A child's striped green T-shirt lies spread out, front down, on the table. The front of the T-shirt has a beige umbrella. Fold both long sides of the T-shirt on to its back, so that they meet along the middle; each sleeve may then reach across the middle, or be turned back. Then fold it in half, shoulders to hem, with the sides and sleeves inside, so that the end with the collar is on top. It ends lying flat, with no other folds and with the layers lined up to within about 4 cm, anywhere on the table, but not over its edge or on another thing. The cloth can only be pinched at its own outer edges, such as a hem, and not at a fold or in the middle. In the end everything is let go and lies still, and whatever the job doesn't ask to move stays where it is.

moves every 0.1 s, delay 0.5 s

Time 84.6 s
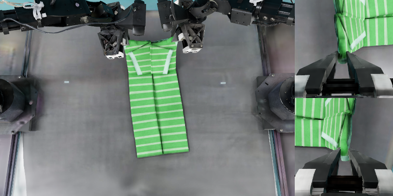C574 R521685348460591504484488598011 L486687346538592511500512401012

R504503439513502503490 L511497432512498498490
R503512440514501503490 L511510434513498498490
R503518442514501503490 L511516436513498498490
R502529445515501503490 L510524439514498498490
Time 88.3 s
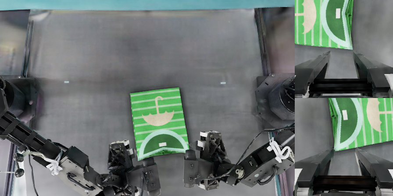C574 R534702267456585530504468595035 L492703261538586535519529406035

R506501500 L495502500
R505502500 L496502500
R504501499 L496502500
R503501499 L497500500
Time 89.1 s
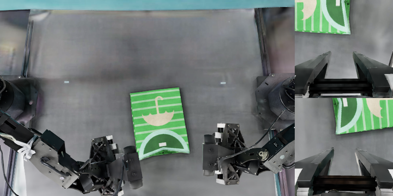C574 R543695267457588519504481598035 L484695260539589524520517404035

hold
hold
hold
hold
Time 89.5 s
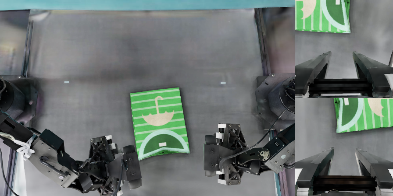C574 R543695267457589518503481598035 L483695260538589523520517403035

hold
hold
hold
hold
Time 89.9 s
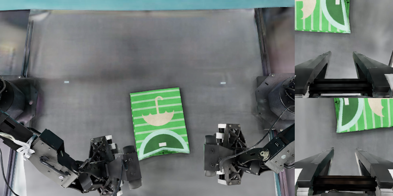C574 R544695267457589518503481598035 L483695260538589523520517403035

hold
hold
hold
hold
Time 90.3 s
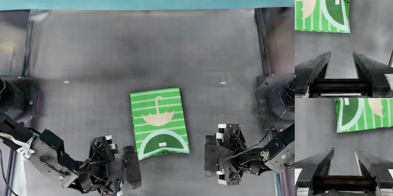C574 R544695267457589518503481598035 L483695260538589523520517403035

done
